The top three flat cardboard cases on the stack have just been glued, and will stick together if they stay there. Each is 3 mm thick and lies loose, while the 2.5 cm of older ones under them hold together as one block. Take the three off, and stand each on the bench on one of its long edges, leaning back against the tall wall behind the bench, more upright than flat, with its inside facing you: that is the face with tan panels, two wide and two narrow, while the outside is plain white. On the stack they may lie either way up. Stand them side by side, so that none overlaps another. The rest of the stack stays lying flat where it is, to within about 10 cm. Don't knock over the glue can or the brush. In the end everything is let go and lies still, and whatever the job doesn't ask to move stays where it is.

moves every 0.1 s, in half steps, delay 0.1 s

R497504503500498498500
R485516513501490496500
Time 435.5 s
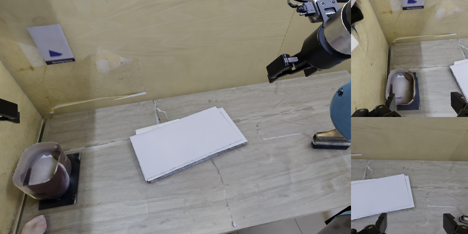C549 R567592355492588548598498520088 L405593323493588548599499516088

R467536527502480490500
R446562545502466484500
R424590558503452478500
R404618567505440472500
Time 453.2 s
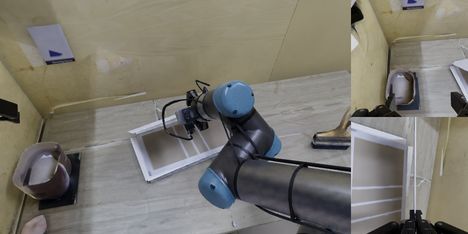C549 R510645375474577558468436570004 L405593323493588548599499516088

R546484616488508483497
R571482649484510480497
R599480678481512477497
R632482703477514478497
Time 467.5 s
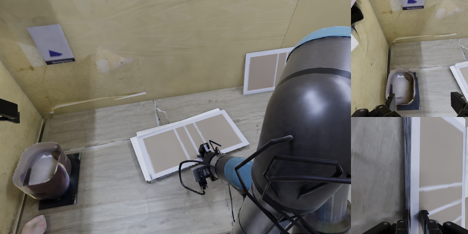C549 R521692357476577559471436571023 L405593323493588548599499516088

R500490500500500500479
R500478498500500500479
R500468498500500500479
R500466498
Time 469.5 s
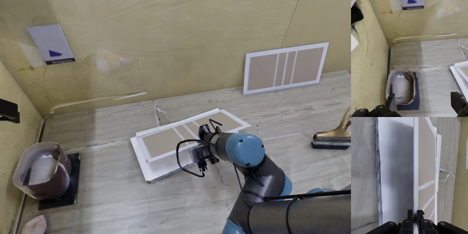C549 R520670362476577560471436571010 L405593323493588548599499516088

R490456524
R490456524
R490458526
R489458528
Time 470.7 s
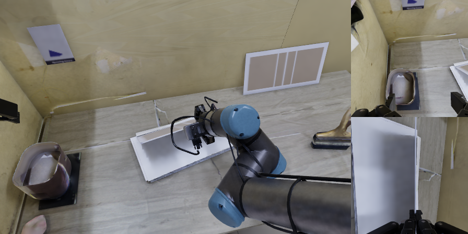C549 R516656371476577559471436571004 L405593323493588548599499516088

R495454511485500494496
R496458509487500495496
R496458509483500494496
R498456510479500493496
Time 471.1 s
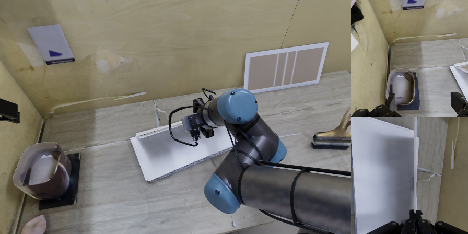C549 R515652372478581555470441575004 L405593323493588548599499516088

R498454510476500490496
R498452510474500490496
R498456508476500490496
R498456508476500490497
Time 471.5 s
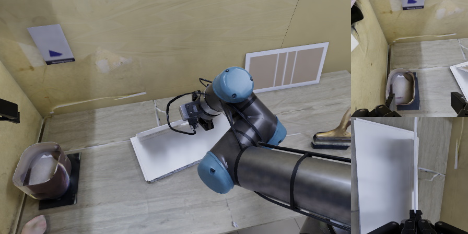C549 R515647373481586547468449580004 L405593323493588548599499516088

R498456508476500490497
R496456507474500490496
R496454507472500489497
R496458507475500492497
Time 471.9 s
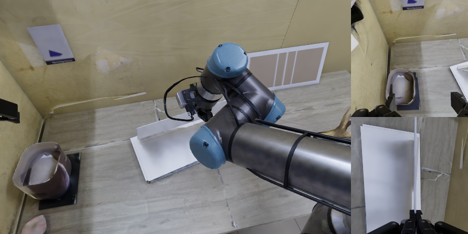C549 R515641374485591538466459585004 L405593323493588548599499516088

R498458508473500491497
R498458508474500490497
R498456508474500490497
R498452508472500489497
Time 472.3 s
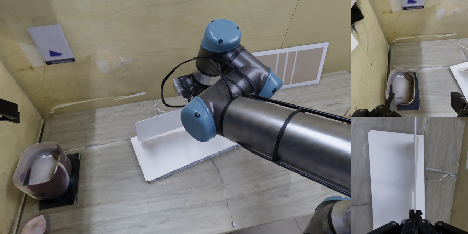C549 R514637375489595528464470589004 L405593323493588548599499516088

R498458508476500490497
R499470506481500493497
R499480504489500495497
R500490502494500499497
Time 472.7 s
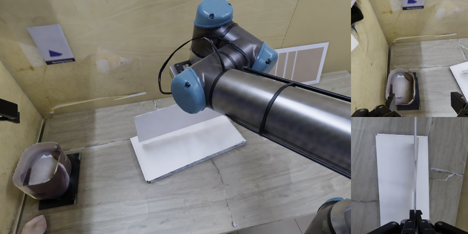C549 R514632376493598518463481591004 L405593323493588548599499516088

R500494502
hold
hold
hold
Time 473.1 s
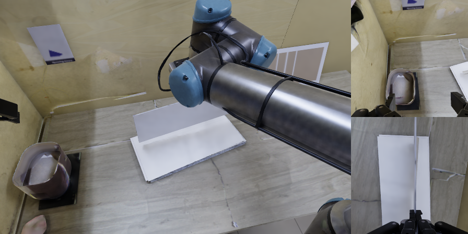C549 R514631376493598516463483591004 L405593323493588548599499516088

hold
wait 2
R500500500496544507497
R500500500495588513497
R500500500491630520497
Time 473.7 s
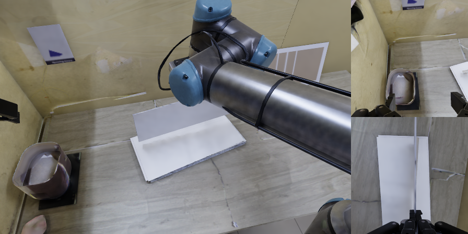C549 R514631376493598516468483593004 L405593323493588548599499516088

R500500500490658524497
R500500500489672528496
R500500500489680530497
R499500498489684530497
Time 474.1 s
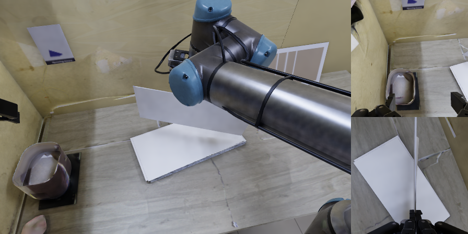C549 R514631376494599516526486595004 L405593323493588548599499516088

R499500498488690532497
R499502498488694532497
R500502498486698532497
R500500498486704534497
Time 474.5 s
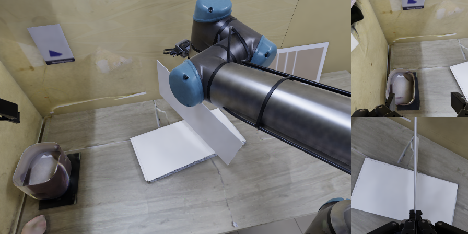C549 R514631376494598516582496557004 L405593323493588548599499516088

R500500498486708534497
R500500498485712536497
R500500498485718536497
R500500498485722536497
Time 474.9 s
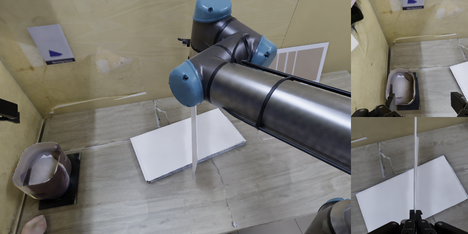C549 R514631376494599516599508491004 L405593323493588548599499516088

R500500498485726537497
R500500498489686530497
R499500498490648524497
R499500498494608517497
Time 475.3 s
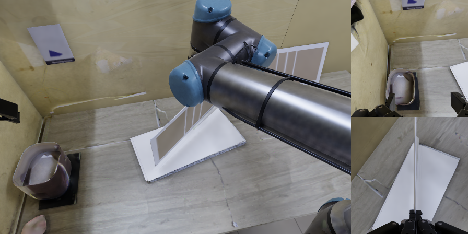C549 R514631376494599516569516430004 L405593323493588548599499516088

R500500498495570511497
R493498502499538506497
R476494515500520502497
R447486532500510500497
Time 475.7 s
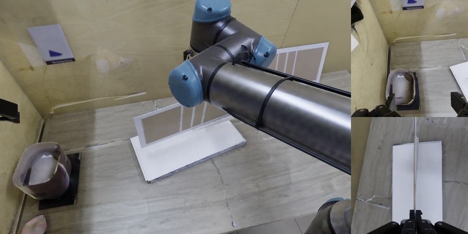C549 R514631376494599516539517409004 L405593323493588548599499516088

R411478555500508500497
R373474574500508500497
R336472592500508500497
R302476603500510500497
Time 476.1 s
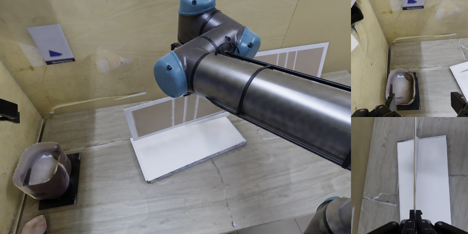C549 R505628382494599516535517408004 L405593323493588548599499516088

R274486608500512500497
R254498607500512500497
R306504581500510500497
R297518575500510500497
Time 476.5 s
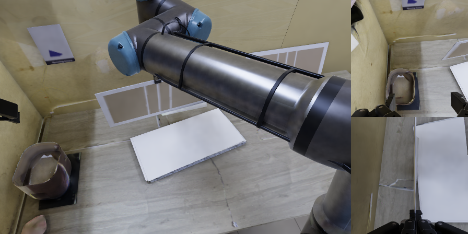C549 R479626395495599516531517406004 L405593323493588548599499516088

R289532566500510500497
R269548562500512500497
R258562555500512500497
R263576544500512500497
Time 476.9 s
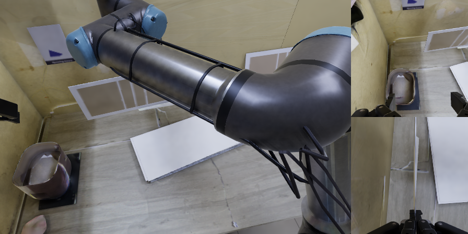C549 R454629404495599516527517405004 L405593323493588548599499516088

R279584529500512500497
R303586516500510500497
R332582507500510500497
R364570500500508500497
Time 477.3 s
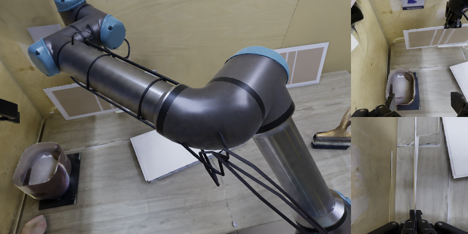C549 R427638408496599516522517404004 L405593323493588548599499516088

R402554497
R437536495
R464522495
R482512498
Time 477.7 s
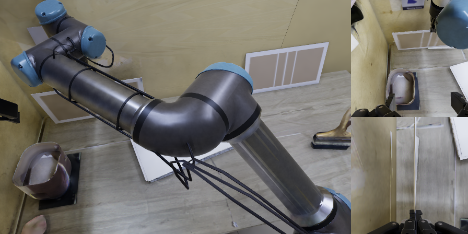C549 R414645409496599517520517403004 L405593323493588548599499516088

R490506498
R494504499
hold
hold
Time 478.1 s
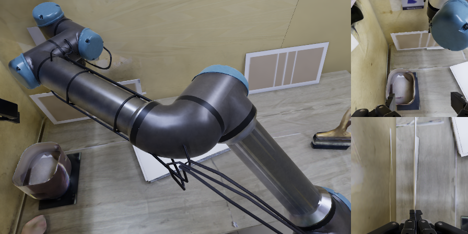C549 R412646408497599517519517403004 L405593323493588548599499516088

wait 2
R502510500
R502522500
R502526500
R502526500
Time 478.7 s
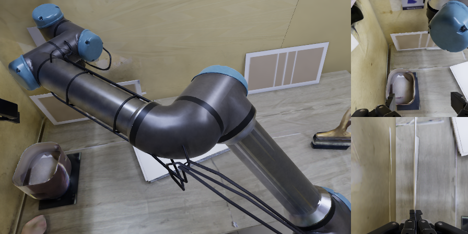C549 R412647408497599517519517403004 L405593323493588548599499516088

R502522500
R501516502500500500527
R501514504500500500527
R500512510506500501527
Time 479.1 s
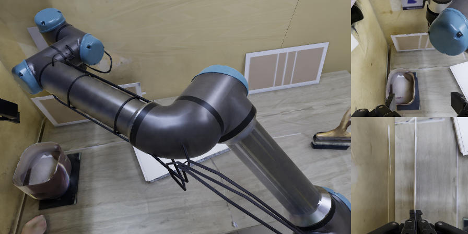C549 R412650408497599517519517403004 L405593323493588548599499516088

R498512516510500500527
R498510526518500502519
R494502534522500503505
R493496539525500506500
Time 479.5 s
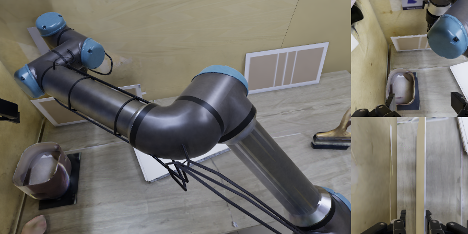C549 R412652410497598520519521404031 L405593323493588548599499516088

R494496544527500507500
R493496546529500507500
R493496546529500507500
R493496546530500505500
